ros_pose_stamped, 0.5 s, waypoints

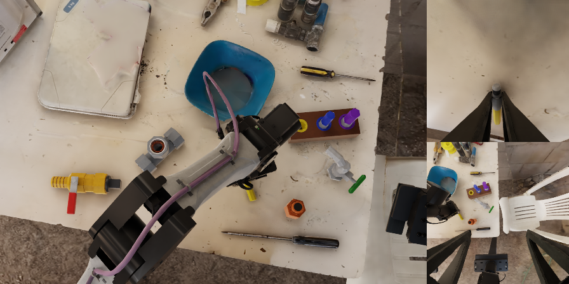R 272 -278 308, 45 -1 -90, -2 -100 1, 90. L 329 -19 13, 0 0 -100, 47 -88 0, 14. Camera 142 12 990, 23 4 -97, 17 -99 0
right_pose: {position: {x: 0.2724, y: -0.2778, z: 0.3081}, orientation: {x: 0.973, y: -0.009, z: 0.229, w: 0.005}}
right_gripper: {position: 0.0896}
left_pose: {position: {x: 0.3290, y: -0.0185, z: 0.0130}, orientation: {x: 0.970, y: 0.244, z: 0.001, w: 0.001}}
left_gripper: {position: 0.0141}

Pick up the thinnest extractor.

right_gripper: {position: 0.0353}
left_pose: {position: {x: 0.3267, y: -0.0169, z: 0.0230}, orientation: {x: 0.970, y: 0.243, z: -0.004, w: 0.000}}
left_gripper: {position: 0.0000}
